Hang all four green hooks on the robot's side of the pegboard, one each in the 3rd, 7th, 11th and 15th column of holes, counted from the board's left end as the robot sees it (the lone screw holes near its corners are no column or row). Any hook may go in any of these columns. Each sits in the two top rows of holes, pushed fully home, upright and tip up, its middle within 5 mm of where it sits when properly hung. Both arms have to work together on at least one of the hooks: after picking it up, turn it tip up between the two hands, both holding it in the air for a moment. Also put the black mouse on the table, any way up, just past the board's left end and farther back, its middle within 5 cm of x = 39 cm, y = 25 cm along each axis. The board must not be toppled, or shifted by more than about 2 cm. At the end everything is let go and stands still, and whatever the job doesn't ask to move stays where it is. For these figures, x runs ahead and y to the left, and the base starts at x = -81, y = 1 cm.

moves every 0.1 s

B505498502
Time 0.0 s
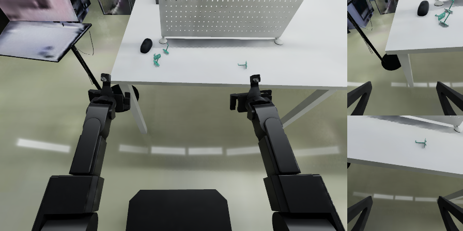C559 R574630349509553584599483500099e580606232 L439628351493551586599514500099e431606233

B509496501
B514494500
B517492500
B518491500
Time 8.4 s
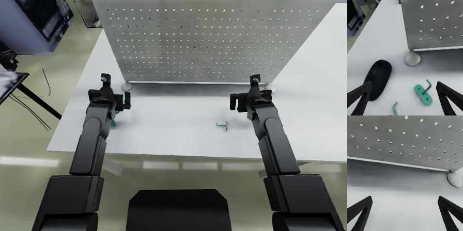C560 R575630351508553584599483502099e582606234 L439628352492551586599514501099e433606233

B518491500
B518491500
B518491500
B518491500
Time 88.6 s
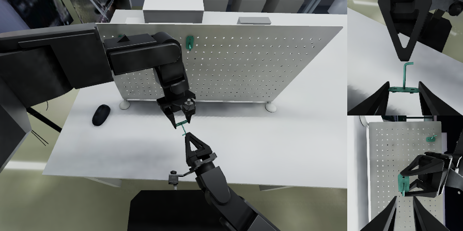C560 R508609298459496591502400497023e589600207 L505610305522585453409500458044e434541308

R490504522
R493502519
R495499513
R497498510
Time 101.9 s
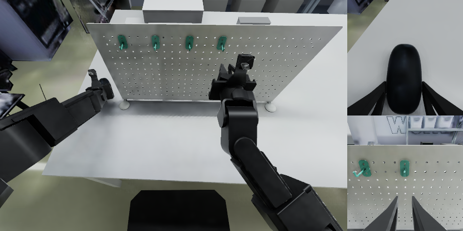C560 R535576337502505600600500498020e580604238 L410650374478562575596501527053e410571281

R499497501 L496509499
R500497501 L499503501
R500497501
R500498500 L502501500
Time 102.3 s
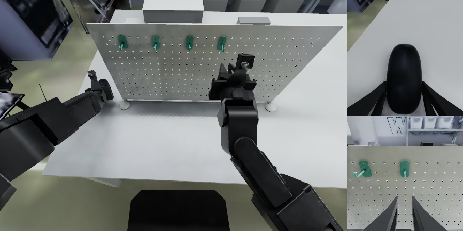C560 R535576337502505600600500498020e580604239 L409651374477562575596502528053e411571281

L502501500
L503501500
L503501500
L503501500
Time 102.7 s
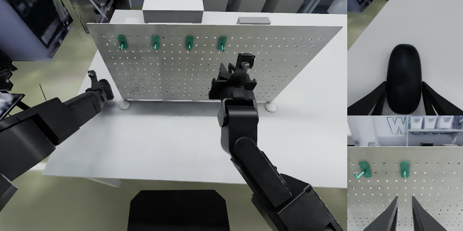C560 R535576337501505600600500499020e580604239 L409651375477562575596501528053e411571281

L502501500
hold
hold
L500500499500500500531
L500500499500500500531
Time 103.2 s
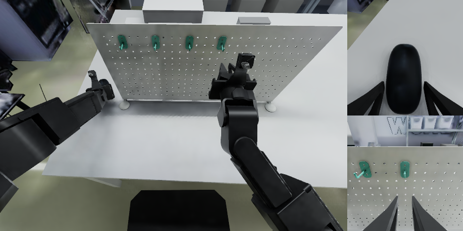C560 R535576337501505600600500499020e580604239 L410651375477562575596501528069e411571281

L501500499500500500523
L500500499500500500505
hold
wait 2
L500495499
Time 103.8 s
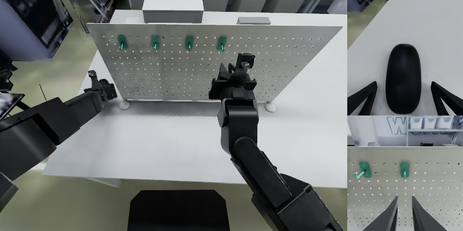C560 R535576337501505600600500499020e580604239 L410651375477562575596501529083e411571281

L501492497
L503481494
L498474488
L495468479
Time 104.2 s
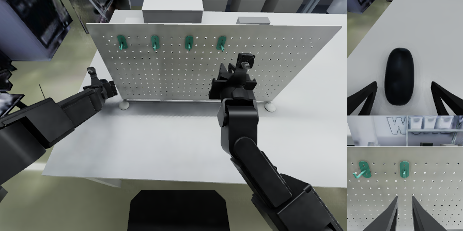C560 R535576337502505600600500499020e580604239 L411644372476562574595501530083e406569278

L500466475
L506471474
L507477475501503499500
L503487478
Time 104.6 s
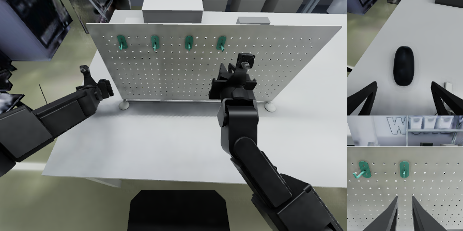C560 R535576337501505600600500499020e580604239 L413635364477562575596500529083e396567270

L498494481
L495497489e493502488
L494498493e496502491
L493499497
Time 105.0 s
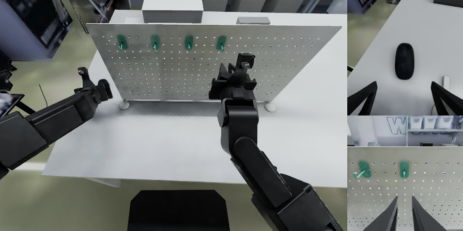C560 R535576337501505600600500499020e580604239 L413634361478562575596500528083e394567267

L496499497
L495499497
L496499497
L495500497
L495500498
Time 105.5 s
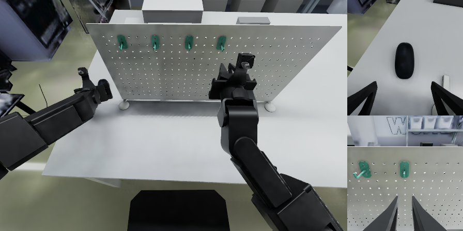C560 R535576337501505600600500499020e580604239 L413634360478562575596500528083e394567266

L496499499
L498499500
hold
hold
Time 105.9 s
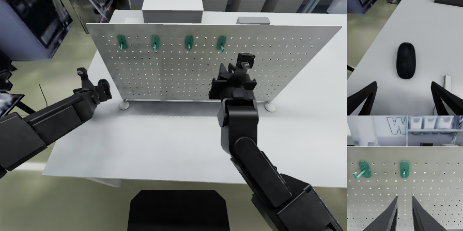C560 R535576337501505600600500499020e580604239 L412634360477562575596500528083e393567266

hold
hold
hold
hold
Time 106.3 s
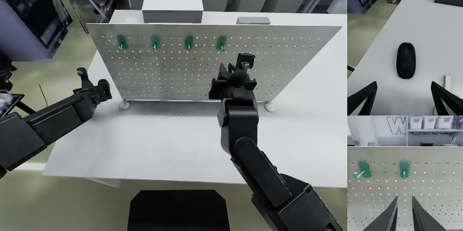C560 R535576337501505600600500499020e580604239 L412634360477562575596500528083e393567266

hold
hold
hold
hold
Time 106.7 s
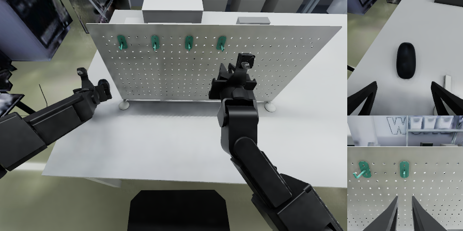C560 R535576337501505600600500499020e580604239 L412634360478562575596500528083e393567266

hold
hold
hold
hold
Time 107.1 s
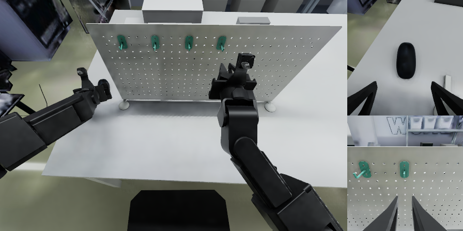C560 R535576337501505600600500499020e580604239 L413634360478562575596500528083e393567266

done
